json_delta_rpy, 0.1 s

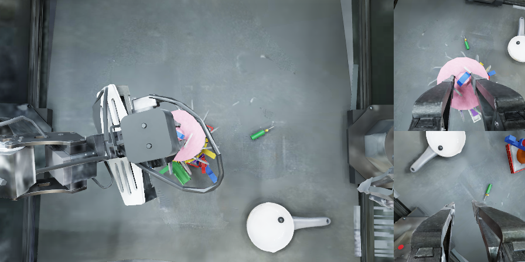R -79 -292 245, -19 40 -90, 57 79 23, 22. L 14 37 302, 19 -68 -71, -97 -26 0, 17. Camera -4 6 721, 6 0 -100, 0 -100 0

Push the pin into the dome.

{"right": {"grip": 0.37}, "left": {"position": {"x": 0.2, "y": 0.0, "z": -2.4}, "grip": 0.00}}
